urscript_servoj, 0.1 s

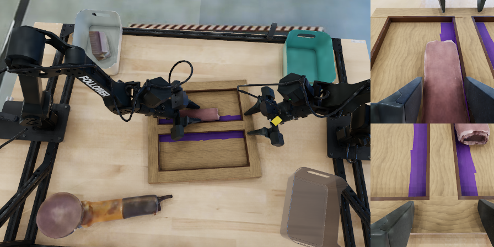R joints -14 79 15 18 -15 -15, 29 -165 35, -9 71 -70, 99 12 0, 57. L joints 7 113 40 43 -1 -1, 49 0 39, 11 -86 -51, -99 -12 0, 38. Camera -276 25 795, 36 1 -93, 6 -100 1
servoj([-0.2474, 1.3776, 0.2575, 0.3101, -0.2626, -0.2602]) # right
rq_move(74) # right
servoj([0.1173, 1.9758, 0.6962, 0.7582, -0.0146, -0.0181]) # left
rq_move(132) # left

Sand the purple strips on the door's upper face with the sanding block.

servoj([-0.2496, 1.3816, 0.2679, 0.2835, -0.2665, -0.2607]) # right
rq_move(78) # right
servoj([0.1180, 1.9347, 0.6256, 0.7806, -0.0130, -0.0215]) # left
rq_move(255) # left
